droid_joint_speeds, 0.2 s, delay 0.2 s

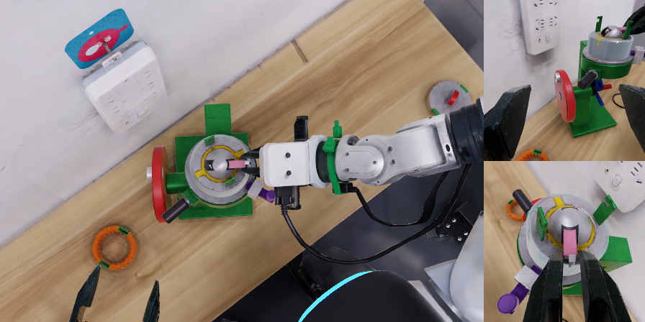R joints 86 -128 -82 -40 76 10 -16, 255 -50 250, 57 62 -54, 81 -54 23, 10. L joints 23 70 -2 -13 -59 -29 -38, 225 167 244, 62 -78 -5, -78 -62 1, 69. Camera 127 59 1050, 17 -12 -98, -60 -80 0

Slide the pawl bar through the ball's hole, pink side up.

[0.23, 0.00, -0.27, 0.01, -0.02, 0.09, 0.02, 0.92, 0.00, 0.00, 0.00, 0.00, 0.00, 0.00, 0.00, 0.12]
